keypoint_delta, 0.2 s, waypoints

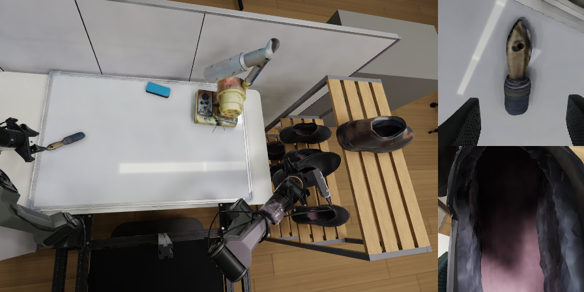R 494 785 149, 59 74 31, 39 8 -92, 75. L -443 952 269, 32 92 21, -53 -1 85, 55. Camera 1057, 23 93 30, 97 -24 0

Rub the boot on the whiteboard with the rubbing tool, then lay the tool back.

R551529503534506437485497505 L500500500498500504502500497
